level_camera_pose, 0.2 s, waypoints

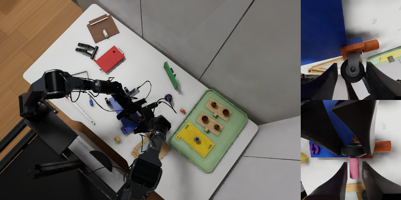R -34 1133 123, -35 93 9, 85 28 44, 24. L -58 1133 157, 51 68 -52, 84 -24 50, 45. Camera 1191, 0 98 22, 100 0 0
R491783281465593509585528544024 L486783289551568448584476550045

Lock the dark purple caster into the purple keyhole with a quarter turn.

L486783289551569448584476549046
